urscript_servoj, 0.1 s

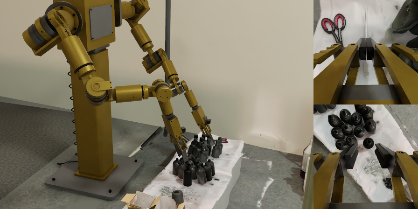R joints -55 66 59 -69 39 73 -13, 532 -213 157, 23 23 -95, 70 -71 0, 39. L joints 50 92 -17 -21 -17 37 -71, 582 253 20, 47 0 -88, 0 -100 0, 1. Camera 926 -1684 966, -31 89 -34, 94 34 0
servoj([-0.9674, 1.1470, 1.0296, -1.1986, 0.6768, 1.2748, -0.2339]) # right
rq_move(147) # right
servoj([0.8641, 1.6056, -0.2996, -0.3751, -0.2940, 0.6464, -1.2333]) # left
rq_move(251) # left

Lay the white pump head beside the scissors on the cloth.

rq_move(144) # right
servoj([0.8674, 1.5886, -0.3065, -0.3937, -0.3020, 0.6433, -1.2121]) # left
rq_move(255) # left
